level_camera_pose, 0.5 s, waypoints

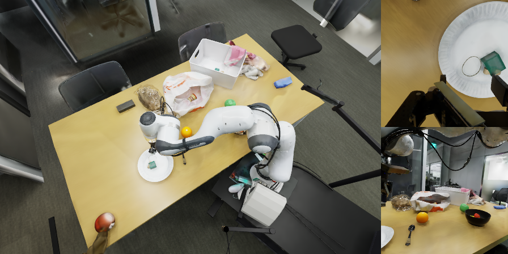R -198 1037 403, -6 100 2, -18 1 -98, 62. Camera 1194, 0 89 45, 100 0 0
R450759351494600502482501402062

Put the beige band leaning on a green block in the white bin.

R435775333500600500482500402062
